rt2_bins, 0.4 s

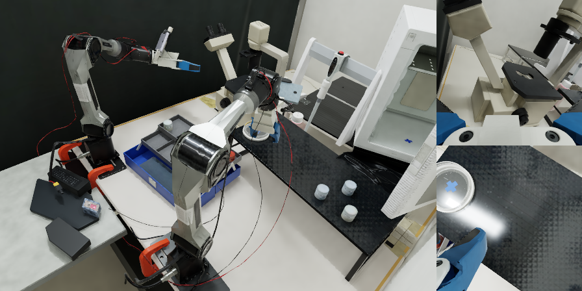R 371 -165 220, 43 21 -88, 50 -86 4, 49. L 457 306 218, 86 -48 -16, -38 -83 42, 59. Camera -255 -626 849, 50 54 -67, 77 -63 7

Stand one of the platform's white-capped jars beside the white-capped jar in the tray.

0 142 84 131 129 124 104 166 128 128 128 128 128 128 148
